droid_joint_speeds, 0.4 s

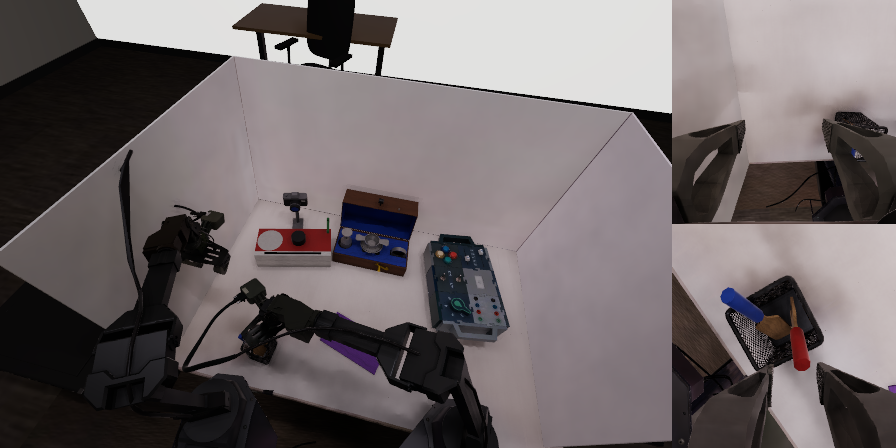R joints 68 30 -10 2 55 20, 192 211 171, 6 27 -96, 74 -65 -14, 30. L joints 18 -6 20 -3 71 30, 325 390 255, 8 -2 -100, -19 -98 0, 69. Camera -66 26 987, 63 3 -78, 9 -100 3

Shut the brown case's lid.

[-0.38, -0.37, 0.59, 0.62, -0.57, -0.57, 0.45, 0.00, 0.00, 0.00, 0.00, 0.00, 0.00, 0.00]
